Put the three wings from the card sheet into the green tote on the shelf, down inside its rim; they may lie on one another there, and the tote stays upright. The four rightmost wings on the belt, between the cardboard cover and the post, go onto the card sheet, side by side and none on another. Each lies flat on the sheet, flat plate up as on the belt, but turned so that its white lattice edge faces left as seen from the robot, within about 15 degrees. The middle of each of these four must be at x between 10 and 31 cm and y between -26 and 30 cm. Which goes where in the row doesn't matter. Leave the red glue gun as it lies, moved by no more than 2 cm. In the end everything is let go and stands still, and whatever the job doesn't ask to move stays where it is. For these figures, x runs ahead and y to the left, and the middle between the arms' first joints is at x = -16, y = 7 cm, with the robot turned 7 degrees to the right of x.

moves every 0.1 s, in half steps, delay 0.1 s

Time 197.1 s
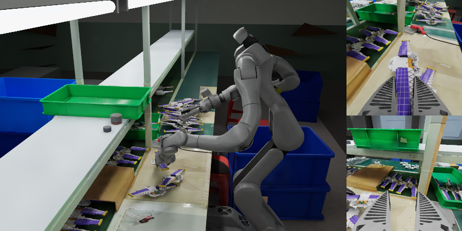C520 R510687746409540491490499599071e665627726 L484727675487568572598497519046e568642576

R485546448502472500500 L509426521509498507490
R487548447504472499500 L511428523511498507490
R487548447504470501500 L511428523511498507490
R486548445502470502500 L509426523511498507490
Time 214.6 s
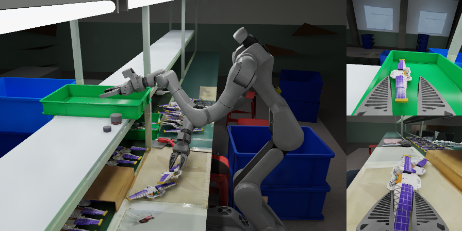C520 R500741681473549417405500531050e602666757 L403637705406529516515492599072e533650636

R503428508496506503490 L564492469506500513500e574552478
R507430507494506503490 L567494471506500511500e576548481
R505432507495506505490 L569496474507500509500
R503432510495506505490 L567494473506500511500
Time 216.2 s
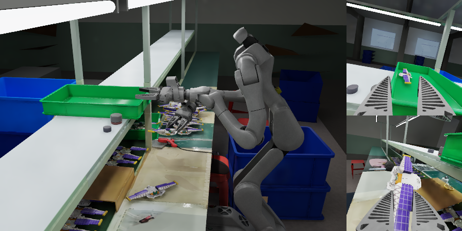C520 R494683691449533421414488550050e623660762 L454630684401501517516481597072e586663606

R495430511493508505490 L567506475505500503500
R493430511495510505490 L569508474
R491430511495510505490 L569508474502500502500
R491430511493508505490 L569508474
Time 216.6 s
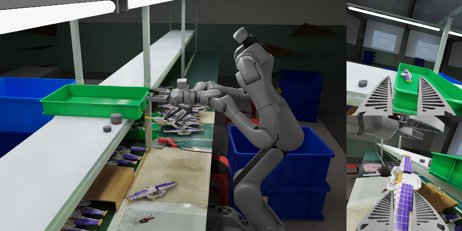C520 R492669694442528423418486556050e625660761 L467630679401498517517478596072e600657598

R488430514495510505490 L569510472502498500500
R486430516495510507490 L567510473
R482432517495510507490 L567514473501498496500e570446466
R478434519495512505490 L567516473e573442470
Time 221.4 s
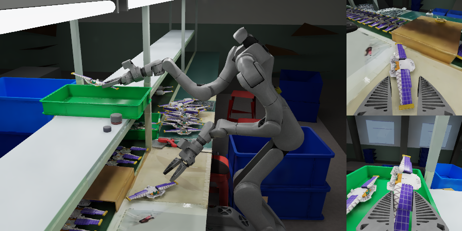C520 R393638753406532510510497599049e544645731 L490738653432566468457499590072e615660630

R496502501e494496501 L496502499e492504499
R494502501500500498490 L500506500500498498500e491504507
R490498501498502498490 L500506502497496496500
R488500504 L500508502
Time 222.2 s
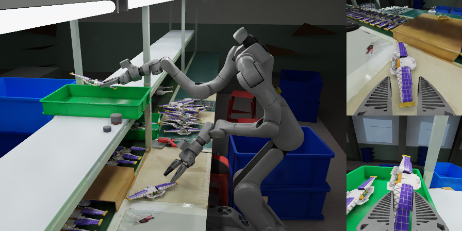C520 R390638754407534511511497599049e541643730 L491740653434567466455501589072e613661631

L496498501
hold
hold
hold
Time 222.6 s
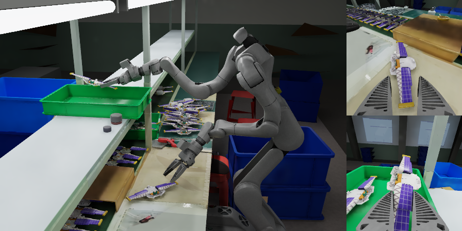C520 R390638754407534511511497599049e541643730 L490740653434567466455501589072e613661631

hold
R494522501499500496490 L495512497500498500500
R490544501499502494490 L489524493
R486552502499502492490 L484530490
R486552500501500492490 L483532494
R486546502501500494490 L485532496e493502519
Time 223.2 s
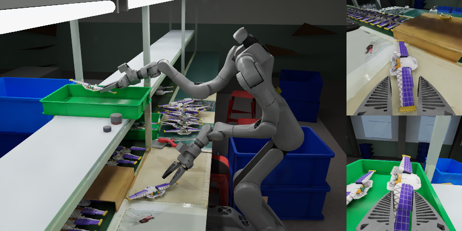C520 R388649753409540512511496599049e541642730 L488745651434566465454502589072e610662632

R488538504499500496490 L487526496e495500521
R490530503499500496490 L492520499
R492514503 L494512499
R494510501500500498490 L494510499
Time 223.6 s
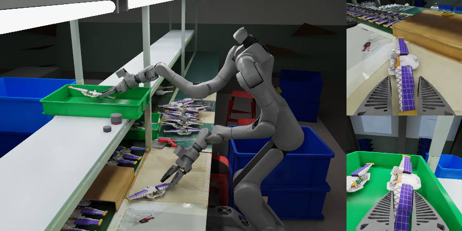C520 R387656754411543512511496599049e540641730 L486749650434567465454501589072e609662633

R494512503 L494510499
R494512503e498500512 L494510499
R494510501500500498490e496500515 L496510499
R494510503 L496510501
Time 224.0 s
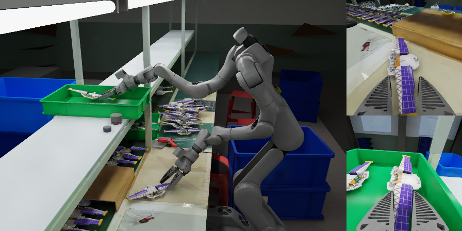C520 R386658754411544512511496599049e539641731 L486751650434566465454502589072e608663633

R496506501 L496510501
R496508499 L496508501
R495508497500500500490 L498508500
R497508496 L498508500
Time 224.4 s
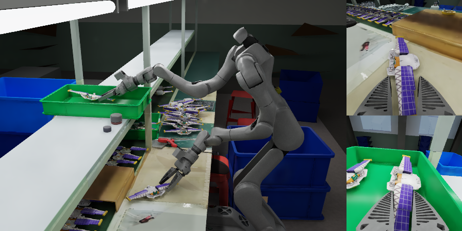C520 R386661755412545513512495599049e539641732 L485752649434566465454502589072e607663633

R497500496 L498506500
R497496496 L500504502
R497496496 L500504502
R497496496 L500504502
R497498496 L500504502
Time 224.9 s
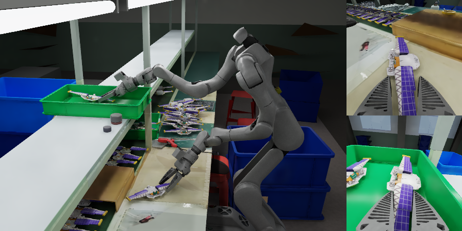C520 R385661755412545513512495599049e539641732 L485752649434566465454501589072e607663633

hold
hold
R500498498500500500519 L500502500500498500460
R500498500500500500519 L500500500500498500460
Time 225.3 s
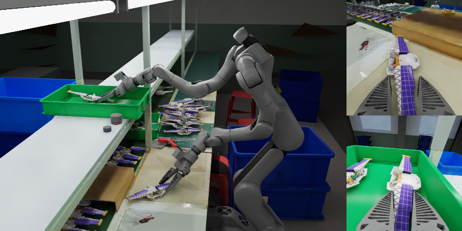C520 R385661754412545512511495599049e539641732 L485752650434567465454501589055e607663634

R500500500500500500518 L500500500500498500460
L502500498500500500460
L502500498500500500460
L502500498500500500460
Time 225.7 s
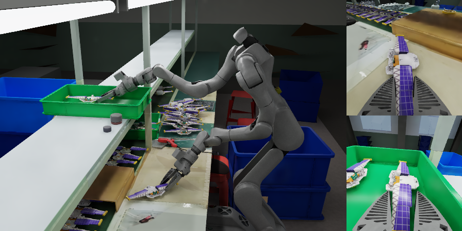C520 R385660754412545512511495599066e539641732 L484752650434566465454501589047e607663634

hold
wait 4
R514460496500500500510 L488464489
R527420492500500500510 L479428477
R534414483499500506506 L487416476501508504490
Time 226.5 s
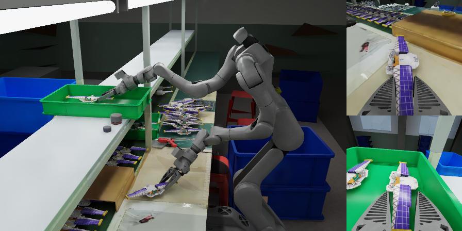C520 R388654753412545512511496599074e540642731 L482745648434567466454500589047e610662631

R537432477498498512500 L500424486503518508490
R551462477496496517500 L516432502507528509490
R560478482496496517500 L526434511510534511490e574458423
R567488487496496517500 L535440517507536509490e570450420
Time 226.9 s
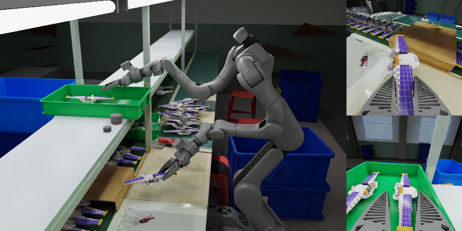C520 R396641749407535510510499599075e546647730 L483730647424562481470493595047e619657620

R569490490496496515500 L542446524507536507490
R572496496498496512500 L543448532507536507490
R572496496498496512500 L543450534507534507490
R572498498497496510500 L544450538507532509490
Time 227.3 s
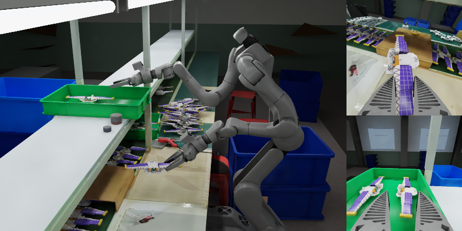C520 R409636748403524507507502600075e559656730 L490719653419558503494486599047e629647605

R575498500497496508500e573536516 L544450538507532509490
R574498506497496506500e569532517 L546450538505532507490
R574500512499498506500 L544450538505530505490
R574500506499496506500 L544450542507528505490
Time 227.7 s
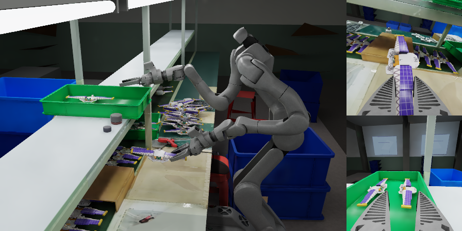C520 R425634748402518503504504600075e574663732 L499707662419552526519482597047e633634590

R573500504499496504500 L542448543507528507490
R573500504499498504500 L542448541505528507490
R575502504499498504500 L540448541505528507490
R575504504498496502500 L536446543505528509490
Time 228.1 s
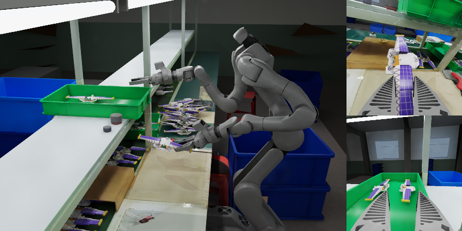C520 R437632748401514501502505600075e586665733 L505697669422547541535480591047e634625582

R575504504498496502500 L534444542507526509490
R573504502 L528442541507524509490e499464478
R573506502 L524440541506524511490e498470482
R575510502 L516438540506522511490
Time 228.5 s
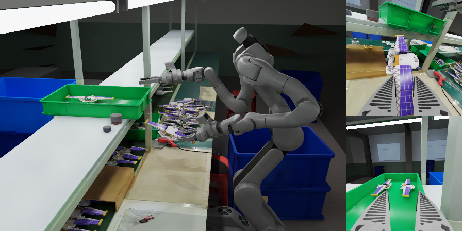C520 R452631749401512500500506600075e601666732 L510686677427540556552479583047e633617577

R575514502498498500500 L510438541506520513490
R573522500497500496500 L502436542508518513490
R569532501497500494500 L493434539508516513490
R559544504499500492500 L479434537508514513490
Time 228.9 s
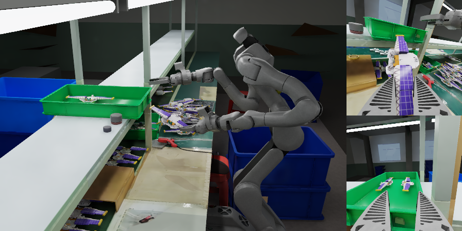C520 R465633749401513499500507600075e617664730 L511674684432531566564480575047e630616574

R553556505499502490500 L471436536508512513490
R537566505498502488500 L460442534506508513490
R525572509498502488500 L454444533506504511490
R514576510498502488500 L448446531505502509490
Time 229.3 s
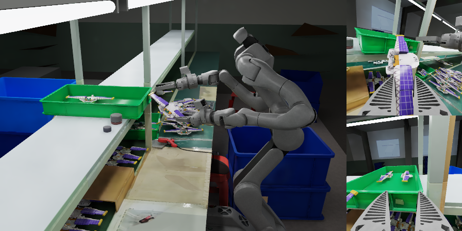C520 R473646750402520500501509600075e629659728 L504661692434522572570482570047e622624573

R507580509498504486500 L443448528505500509490
R499578510500504486500 L441448526505500509490
R495576509500504488500 L441448524505498509490
R491576509501504490500 L439450523503498510490
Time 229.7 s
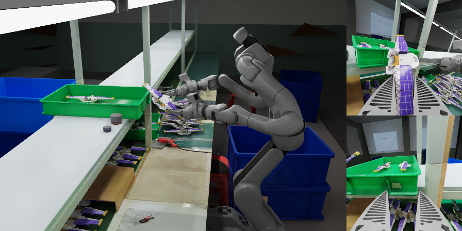C520 R472659751404527501504510599075e631658728 L494653696433517572570483569047e614633575

R487572510501506490500 L437450523503496508490
R485572508503506490500 L435450523503496508490
R481568509503506490500 L437448523505496507490
R479568509501506490500 L434450521503494506490
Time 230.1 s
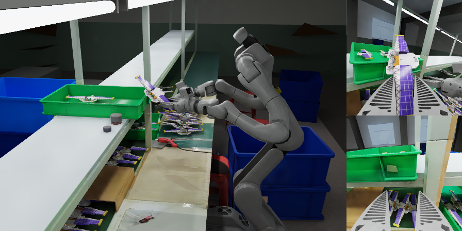C520 R470674752406534505508509599075e629659727 L483645701431513571569483570047e602643579

R477566507501506490500 L434452519503494506490
R477568505503508490500 L432452522503494506490
R477566505503508490500 L432456522503492504490
R475564508503508490500 L432456522501492504490
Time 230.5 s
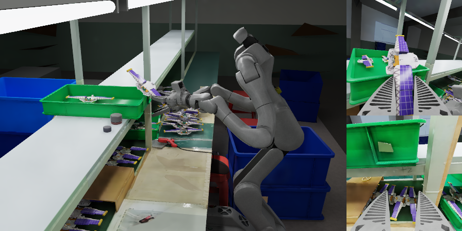C520 R466688752409541509513507599075e624661725 L471638705428511568567483573047e587652586

R471564508505508489500 L430454522501492504490
R470564504505508489500 L429458524500490502490
R470564504502508488500 L431460524500490502490
R470564504502508488500 L431462524498490502490
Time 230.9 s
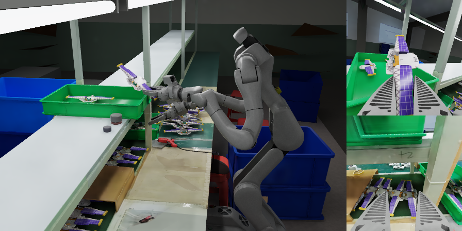C520 R460701753413548515519504598075e616662723 L459631710424511564562484577047e571658596

R468564504504510487500 L429466526498490500490
R468564504504510487500 L427472528498490498490
R466562505504510487500e443506496 L427476528498490498490
R464560505506510485500e437504499 L429486528495488497490
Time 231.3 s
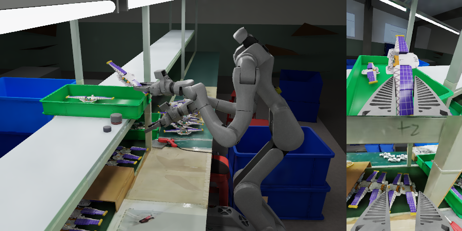C520 R455714754419555522526500597075e605663720 L445628715420513558557485581047e556659608

R464560503506510485500 L427492526493486495490
R460558504506510485500 L427500526493486495490
R460556506506510483500 L429506528493486493490
R457552510505512481500 L431516528488486489490
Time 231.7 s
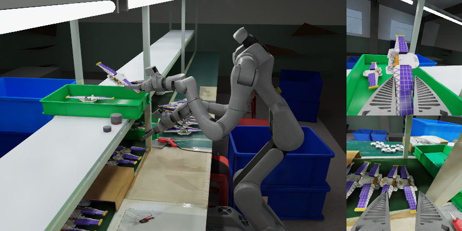C520 R448727754428562529532493594075e592663719 L432630721416520550548486587047e544657622

R458552516507512481500e402484504 L433518527488486489490
R469526508505506489500e439494514 L460504518493492495490
R474520516505506489500 L466506515493492493490
R477528521506508485500 L461514511489488491490
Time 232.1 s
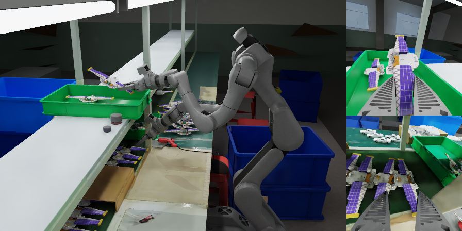C520 R442735757437568536537486592075e577660718 L422635724414529543541488590047e536653633

R476530515504508485500 L460510516489488491490e458464546
R481514511503504492500e456490516 L475500512493494495490e469472523
R488510514503504494500e467496523 L479500511495496495490
R491512525505504493500 L481506511493494493490
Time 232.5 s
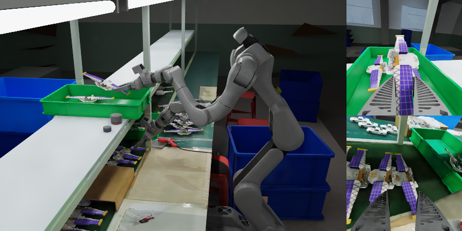C520 R440740759444573540539481590075e568657719 L416637726414536536535492593047e530648640

R491510521503504494500 L483504510493494493490
R492508515501504494500 L485500508495496495490
R494506513501504496500 L486498504495496497490
R495506509501502496500e480494515 L488500502495496497490
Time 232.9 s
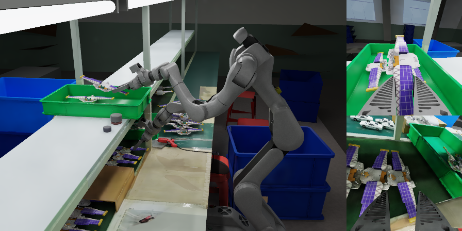C520 R439743762448574543541478589075e562655721 L414639729415542532532493594047e527644645

R495506509501502496500e480496519 L488500500496496499490
R494502517503504495500 L486500500494496499490
R494502515 L488500500494496497490
R493502507 L492496501
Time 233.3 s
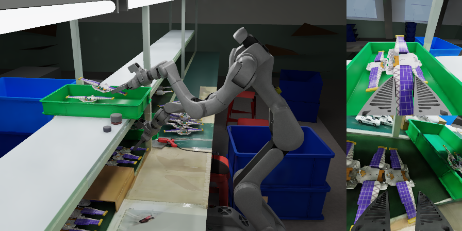C520 R438744763451575544541475588075e559654723 L412640729415545529530495595047e526642647

R497502505 L494494499
R499500504 L495496497
L495496497
L495496497
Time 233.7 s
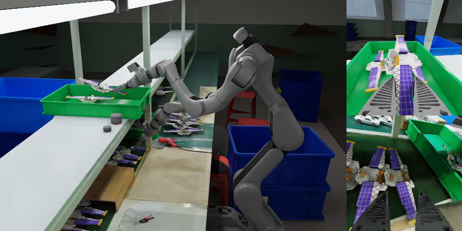C520 R438744764451575544542475588075e558654723 L412640730416545529530496595047e525641649

L497496496
L497496496
hold
hold
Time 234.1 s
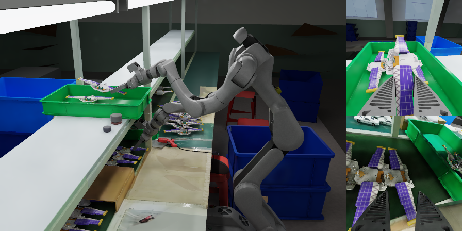C520 R438744764451575544542476588075e558654723 L411640729415545528530496595047e525641649

hold
hold
R497512505 L494528501499498496490
R491526511 L488558500497500492490
R492532515 L486566502497500490490
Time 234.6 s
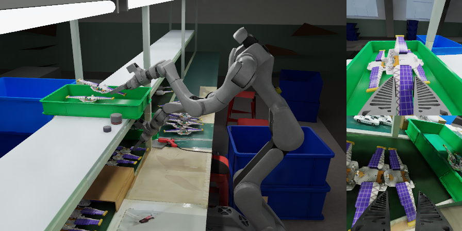C520 R437747764451575544542476588075e557653724 L410645729416547527529496596047e525641648

R494526515 L488558502497500492490
R495520511500502500500 L490542503499502494490
R497510506 L494524503
R497508505 L494520501499500496490
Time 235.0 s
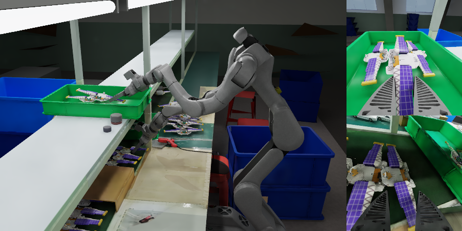C520 R436751767451575544543476587075e554652725 L409654729419552527529497596047e524640647

R497510505 L494522503
R497512506 L495520505501500496490
R497508505 L497516505e490494487
R499506504e494500513 L496514503e490494487
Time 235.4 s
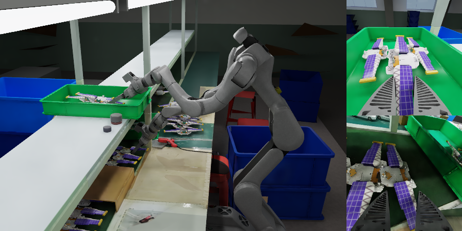C520 R435753767451575544543476587075e553651726 L408658729420554526529496596047e523640647

R499506504e496500515 L496512499500500498490
R502504512 L496512501
R501504508 L499510504
R500504502 L499510506
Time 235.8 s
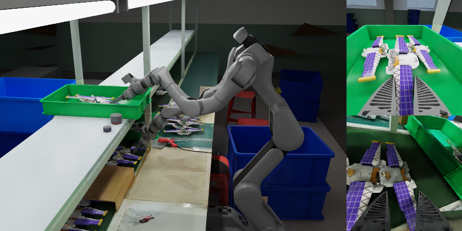C520 R435754768451575544543477587075e552651728 L407660728420554525528497596047e522639645

R500504502 L501510506500502498490
L501506504
L501502504
L503500506
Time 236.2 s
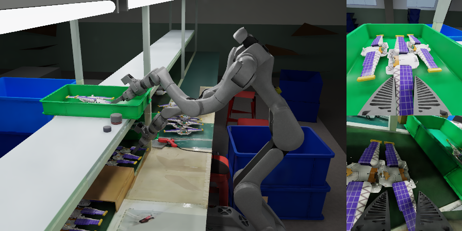C520 R435754768452575544543476587075e552651728 L406661728420555525528497596047e522639645

L503502506
L503502506
L503502506
L503502504
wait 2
R500500500500500500460 L500500500502500500521
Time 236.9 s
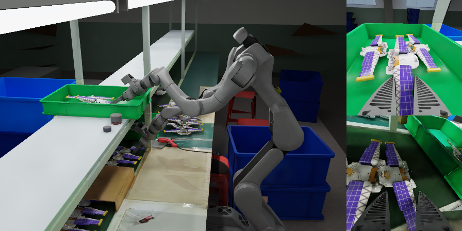C520 R435754768451575544543476587075e552651728 L407661729421555526529497596047e522639645

R500500500500500500460 L500500500500500500521
R500500500500500500460 L500500498500500500520
R500500500500500500460 L500500498500500500505
R500500500500500500460
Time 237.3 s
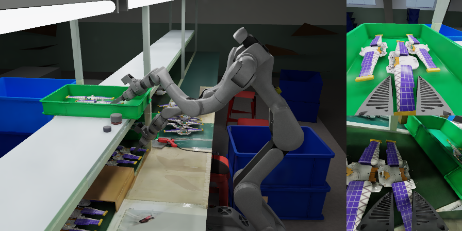C520 R435754768451575544543476587049e552651728 L407661729421555526529496596065e522639645

R500500500500500500460
hold
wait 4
R498504498490492503514
R497508494483482506511
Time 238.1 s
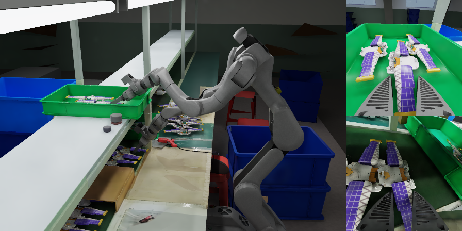C520 R433753767449576541541480589049e553652729 L407661729421555526529496596065e522639645

R511512505488486502510
R517514508
R510508501
R508508499
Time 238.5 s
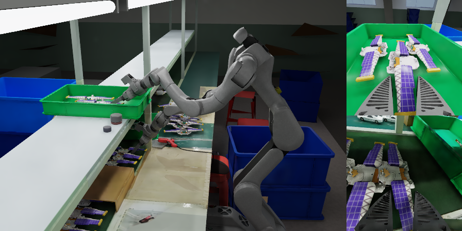C520 R433754768446577534536485592058e557656733 L407661729421555526529496596065e522639645

R508508499
R508508499
R508506499
R506504499
hold
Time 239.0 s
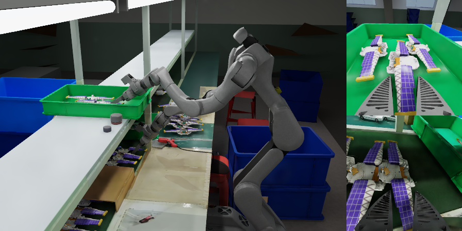C520 R434755768446577534535485592058e557656733 L407661729421555526529496596065e522639645

hold
hold
R500500500500502500460
R500500500500502500460
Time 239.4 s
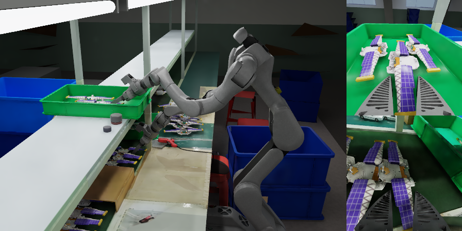C520 R435755767446577534536485592049e557656733 L407661729421555526529496596065e522639645

R498500500500500500460
R498498502500500500460
R498498500500500500460
R498498500
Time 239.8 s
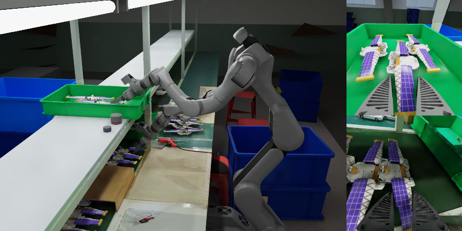C520 R435755767446577534536485592049e557656733 L407661729421555526529496596065e522639645

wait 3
L510472497500500500513
L517444494500500500513
L521428493500500500508
L526428498508504513500
